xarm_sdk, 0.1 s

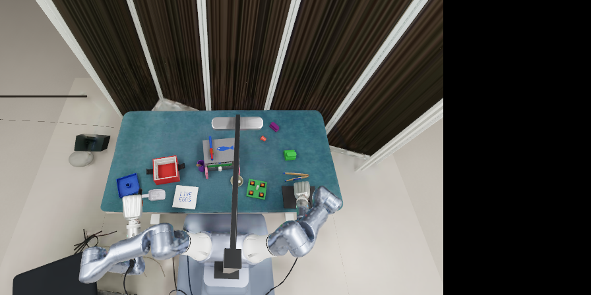R 308 -418 20, -1 0 -100, 100 0 -1, 73, tips -27 83 122, -39 143 135, -34 78 77, -48 82 65, -65 81 58. L 218 418 230, 64 1 -77, 77 2 64, 37, tips -5 96 119, 12 124 147, 13 81 72, 32 79 72, 49 80 66. Camera -114 24 1347, 48 1 -88, 2 -100 0
right.set_servo_cartesian([308.0, -418.2, 20.1, -179.6, -0.3, 89.9])
right.set_gripper_position(588)
right.move_thumb(-26.7, 83.1, 122.5)
right.move_index(-38.8, 143.2, 135.1)
right.move_middle(-34.2, 77.5, 77.0)
right.move_ring(-47.6, 81.7, 64.5)
right.move_little(-65.3, 80.5, 58.1)
left.set_servo_cartesian([217.8, 417.7, 229.5, 139.9, 0.5, 91.0])
left.set_gripper_position(301)
left.move_thumb(-4.8, 96.3, 119.4)
left.move_index(11.9, 123.8, 147.1)
left.move_middle(13.1, 81.5, 71.5)
left.move_ring(32.4, 78.5, 72.3)
left.move_little(49.3, 80.4, 65.9)

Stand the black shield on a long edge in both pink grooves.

right.set_servo_cartesian([307.9, -418.1, 15.8, -179.6, -0.3, 89.8])
right.set_gripper_position(570)
right.move_thumb(-26.9, 82.2, 123.1)
right.move_index(-38.8, 143.3, 135.1)
left.set_servo_cartesian([217.9, 417.4, 229.7, 139.9, 0.5, 91.0])
left.set_gripper_position(324)
left.move_thumb(-4.8, 96.7, 118.8)
left.move_index(11.9, 123.6, 147.1)
left.move_little(49.3, 80.5, 65.8)
